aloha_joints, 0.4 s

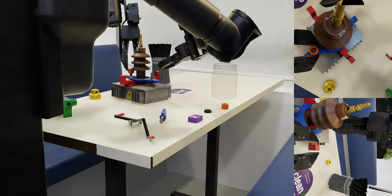R joints -47 -38 49 -92 -39 27 41, 562 11 129, 25 85 -46, 96 -27 2, 26. L joints -85 27 -84 -53 8 -28 -96, 504 135 120, -21 -15 -97, -56 83 -1, 24. Camera -680 -699 297, 83 53 -21, 54 -84 0
[-1.488, 0.470, -1.473, -0.925, 0.147, -0.483, -1.683, 0.22, -0.821, -0.672, 0.861, -1.597, -0.683, 0.470, 0.710, 0.24]

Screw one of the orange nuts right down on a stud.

[-1.491, 0.476, -1.474, -0.944, 0.142, -0.467, -1.681, 0.36, -0.821, -0.672, 0.861, -1.597, -0.683, 0.470, 0.710, 0.25]
